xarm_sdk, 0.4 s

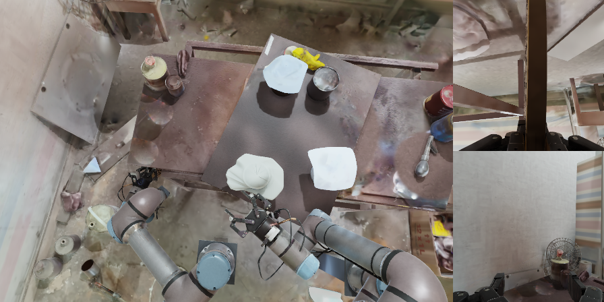R 235 258 1128, 60 80 -7, 80 -60 0, 76. L 447 737 412, 91 -24 -35, 28 96 6, 19. Camera 172 278 2103, 23 2 -97, 9 -100 0
right.set_servo_cartesian([235.5, 257.6, 1127.8, -178.3, -86.1, 51.4])
right.set_gripper_position(741)
left.set_servo_cartesian([447.1, 736.5, 412.3, 169.9, 69.1, 154.5])
left.set_gripper_position(188)

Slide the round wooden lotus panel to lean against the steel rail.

right.set_servo_cartesian([235.5, 257.7, 1128.0, -179.0, -86.0, 52.1])
right.set_gripper_position(737)
left.set_servo_cartesian([486.4, 724.3, 430.7, 169.6, 71.7, 152.5])
left.set_gripper_position(2)
